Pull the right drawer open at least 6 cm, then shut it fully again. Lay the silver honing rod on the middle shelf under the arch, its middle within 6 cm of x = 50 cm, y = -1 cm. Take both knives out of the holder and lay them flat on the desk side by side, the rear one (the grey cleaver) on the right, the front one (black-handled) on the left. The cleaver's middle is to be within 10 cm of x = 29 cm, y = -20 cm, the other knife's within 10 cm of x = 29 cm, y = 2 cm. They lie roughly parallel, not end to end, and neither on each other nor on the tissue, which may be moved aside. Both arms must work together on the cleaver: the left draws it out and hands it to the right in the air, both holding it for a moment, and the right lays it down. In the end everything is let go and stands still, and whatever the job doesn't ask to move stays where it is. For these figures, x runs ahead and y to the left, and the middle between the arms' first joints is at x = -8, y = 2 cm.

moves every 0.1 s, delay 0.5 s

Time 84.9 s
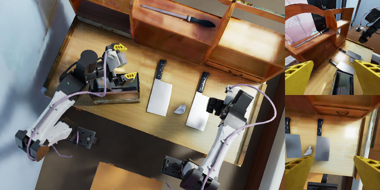C580 R584833300509593536597500476093 L490793336588534533536500407094

hold
hold
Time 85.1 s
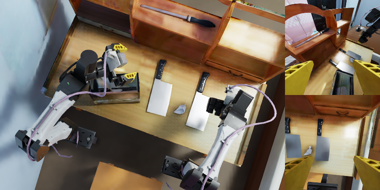C580 R584833300510593537597500476093 L490793336588534533536500407094

done
